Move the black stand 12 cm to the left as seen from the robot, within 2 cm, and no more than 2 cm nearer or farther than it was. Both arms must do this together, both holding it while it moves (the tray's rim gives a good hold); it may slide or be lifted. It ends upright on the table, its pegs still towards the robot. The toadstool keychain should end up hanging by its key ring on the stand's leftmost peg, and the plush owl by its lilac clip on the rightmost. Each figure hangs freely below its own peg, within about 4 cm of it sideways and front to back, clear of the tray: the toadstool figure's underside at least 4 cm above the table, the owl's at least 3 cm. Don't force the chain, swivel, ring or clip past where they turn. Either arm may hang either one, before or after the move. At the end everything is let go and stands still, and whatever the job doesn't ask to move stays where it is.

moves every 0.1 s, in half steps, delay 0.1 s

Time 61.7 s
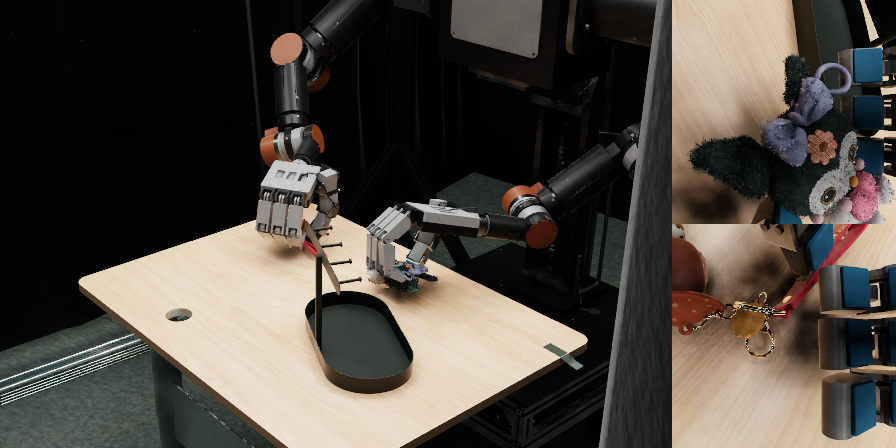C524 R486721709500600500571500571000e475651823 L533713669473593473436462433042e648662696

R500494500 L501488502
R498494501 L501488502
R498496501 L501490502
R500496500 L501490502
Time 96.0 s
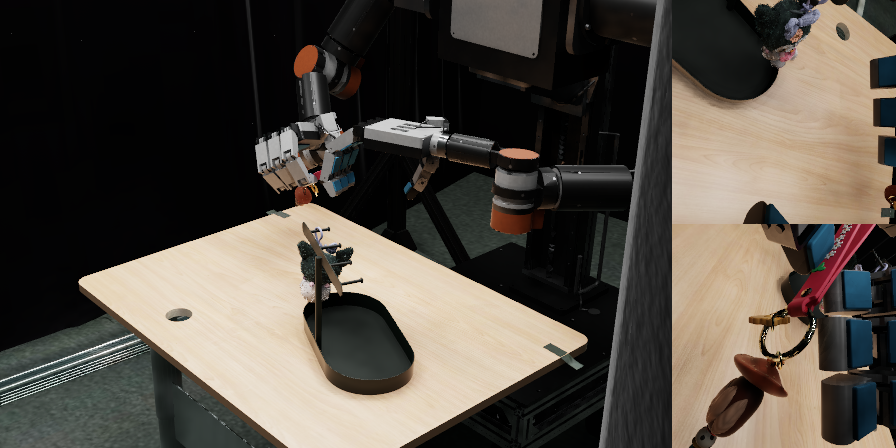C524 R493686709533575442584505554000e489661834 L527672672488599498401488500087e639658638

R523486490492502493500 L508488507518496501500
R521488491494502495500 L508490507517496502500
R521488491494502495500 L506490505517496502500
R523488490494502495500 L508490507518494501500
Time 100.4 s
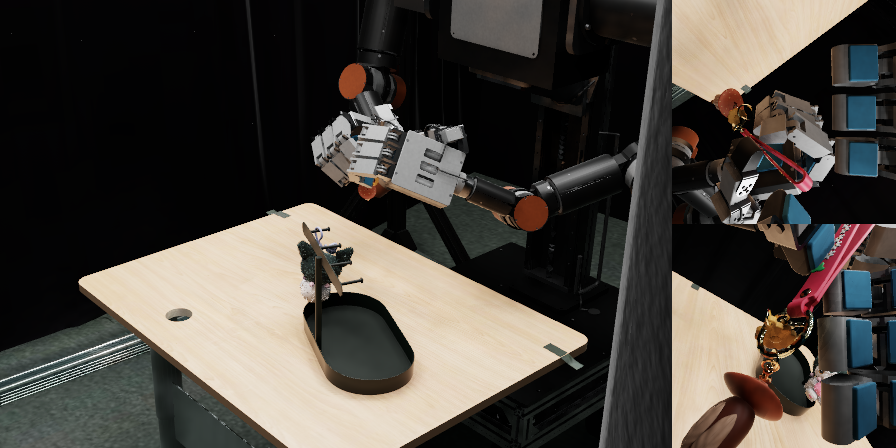C524 R522671696538547420591500543000e516666812 L527657684466542584408501462030e646666681

hold
hold
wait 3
L495504506
L493506513
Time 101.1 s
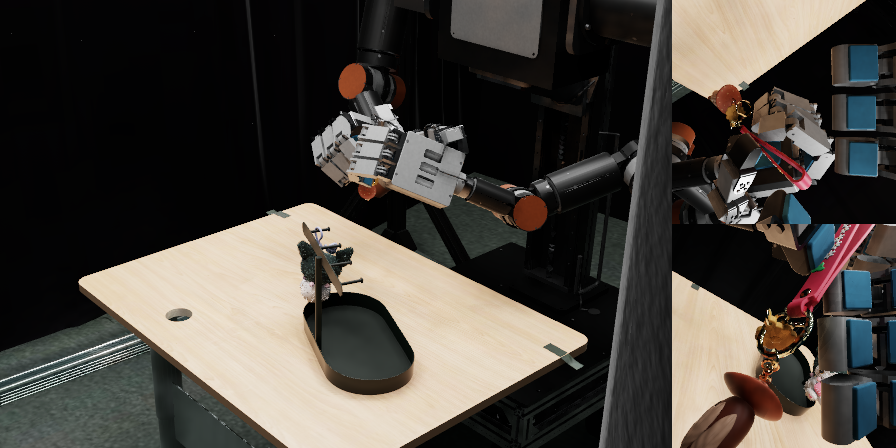C524 R522671696538547420591500543000e516666812 L527657685465540585408502461030e646665682

L492504516
L493504513
L494504512
L493504511
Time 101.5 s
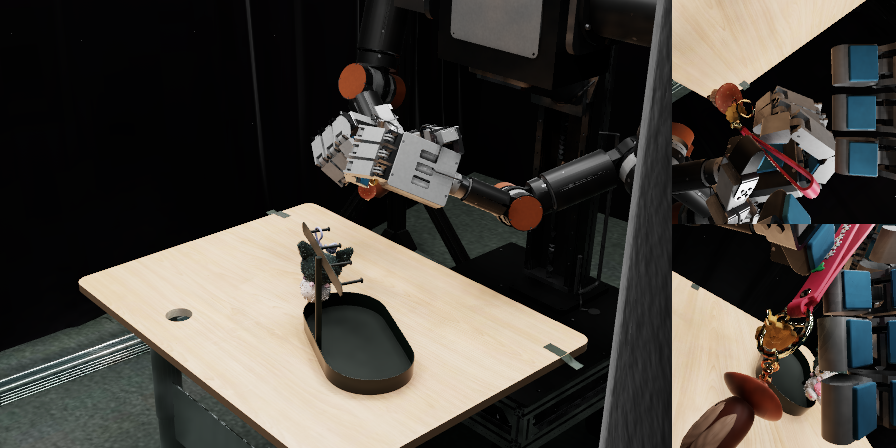C524 R522671696538547420591500543000e516666812 L525659687465540585408502461030e644664684

L495504509
L496504508
L496502508
L496502508
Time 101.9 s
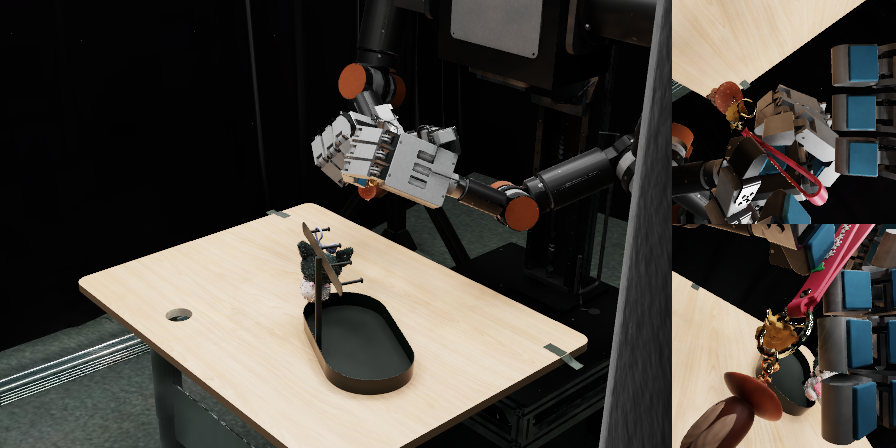C524 R522671696538547420591500543000e516666812 L524659689465540585408502461030e643663685

L496502505
L496502505
L496502505
L496502505
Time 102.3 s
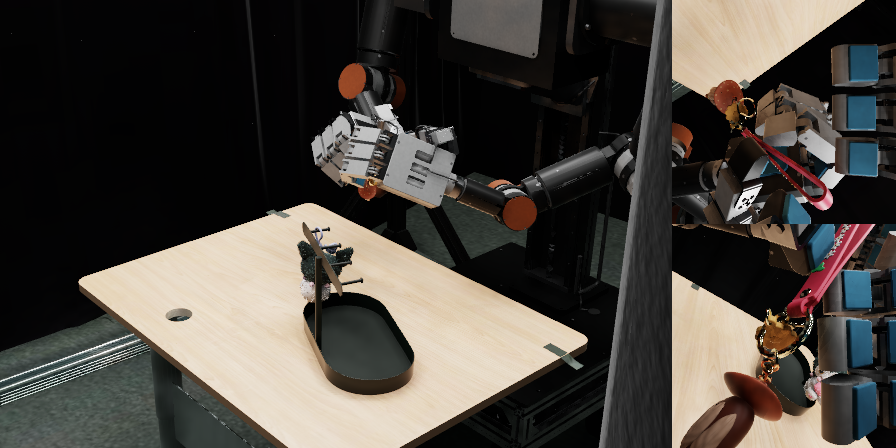C524 R522671696538547420591500543000e516666812 L524660691465540585408502461030e642663685

L498502504
L498500504
L498500504
L498502504
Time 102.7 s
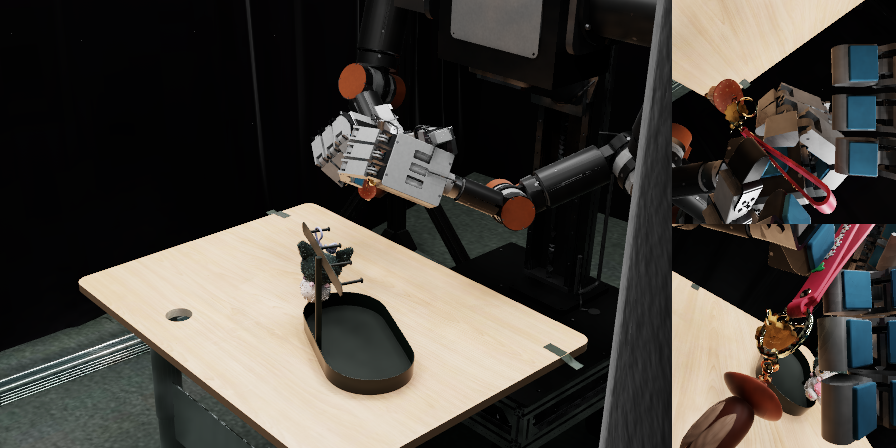C524 R522671696538547420591500543000e516666812 L523660692465540585408502461030e642663686

L498502504
L498500504
L498500504
L498502504
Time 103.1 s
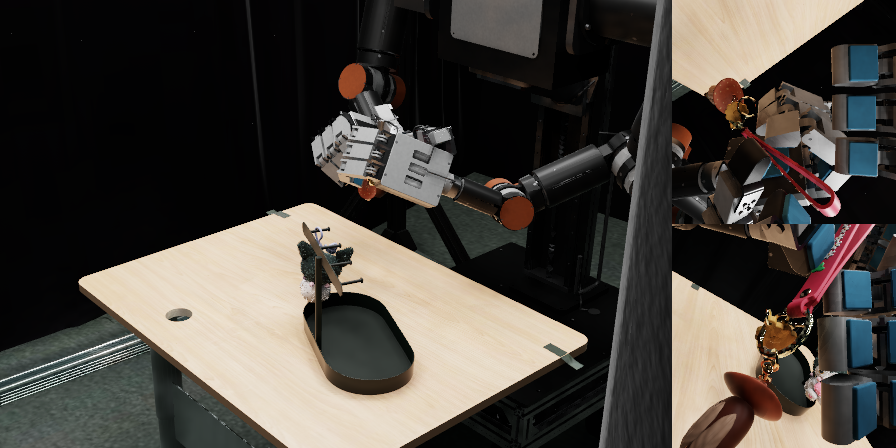C524 R522671696538547420591500543000e516666812 L523661693465540585408502461030e641662686

L498502504
L497500502
L497500502
hold
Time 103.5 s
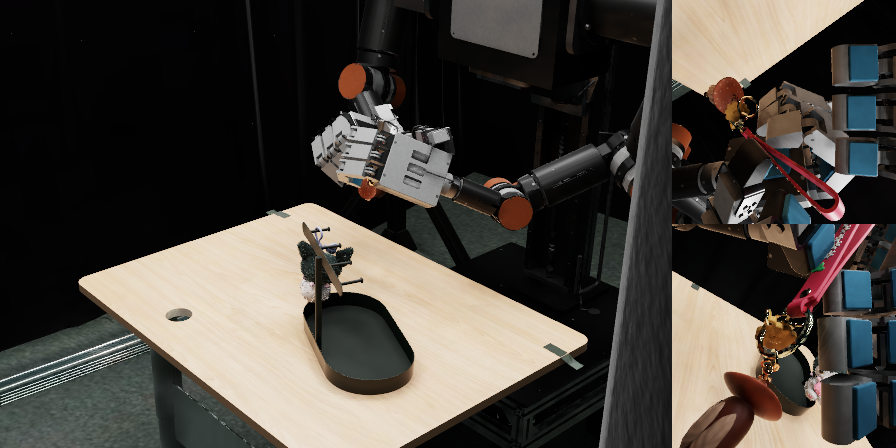C524 R522671696538547420591500543000e516666812 L522661693465540585408502461030e641662687

hold
hold
hold
L500500500503500500483
L500500500503500500483
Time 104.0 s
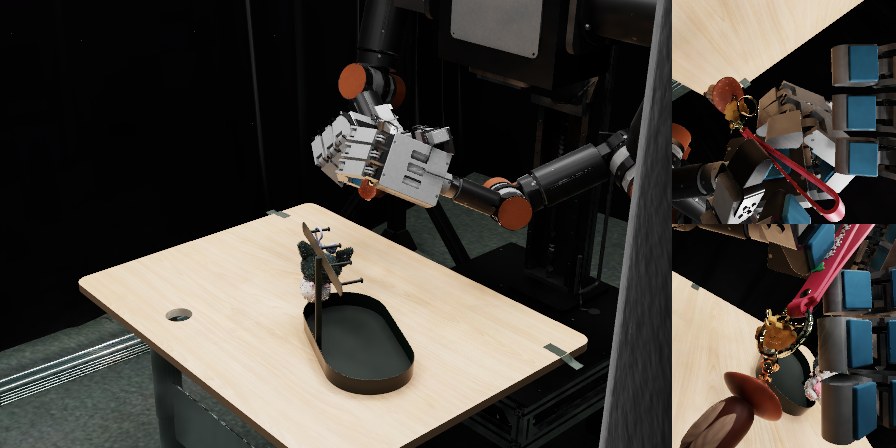C524 R522671696538547420591500543000e516666812 L522661693465540585408502461022e641662687

hold
hold
hold
hold
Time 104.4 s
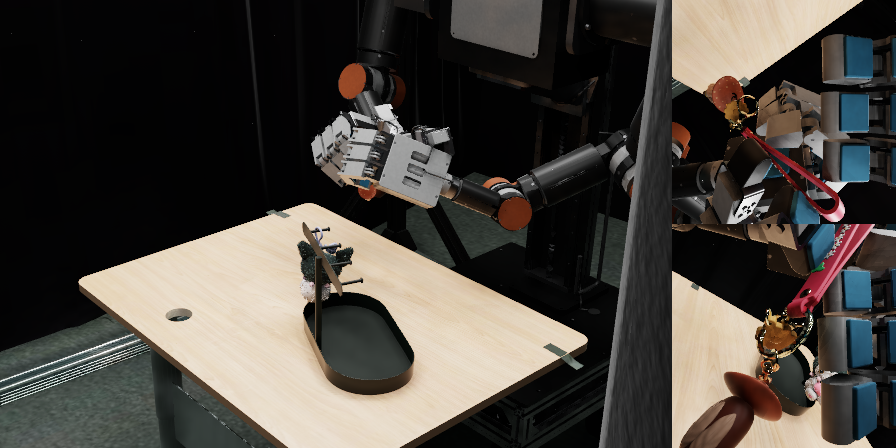C524 R522671696538547420591500542000e516666812 L522661693465539585408502461013e640662687

hold
L500500500500500500486
L500500500500500500486
hold
hold
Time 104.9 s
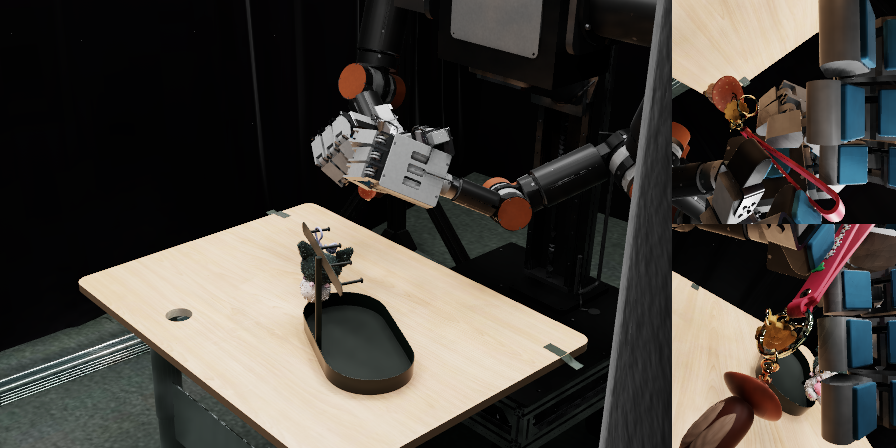C524 R522671696538547420591500542000e516666812 L522661693465539585408502461000e640662687

hold
hold
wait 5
R500502503500500500514
R500502503500500500510
